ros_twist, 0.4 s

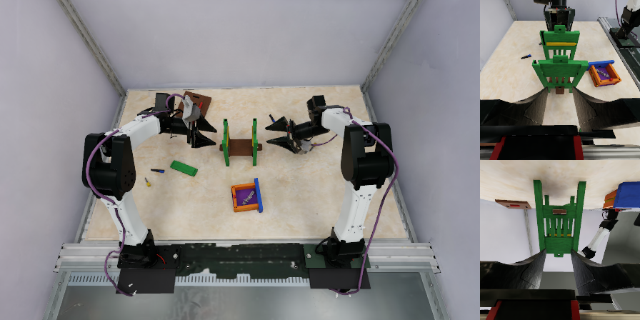R 393 -107 135, 0 88 -48, -100 0 0, 53. L 393 98 138, 0 -98 -20, -100 0 3, 53. Camera -108 -19 862, 48 3 -88, 0 -100 -3

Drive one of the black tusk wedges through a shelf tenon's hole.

right_twist: {linear: {x: 0.000, y: 0.000, z: 0.000}, angular: {x: 0.00, y: 0.00, z: 0.00}}
right_gripper: {position: 0.053}
left_twist: {linear: {x: 0.001, y: 0.001, z: 0.000}, angular: {x: 0.00, y: -0.01, z: 0.00}}
left_gripper: {position: 0.053}
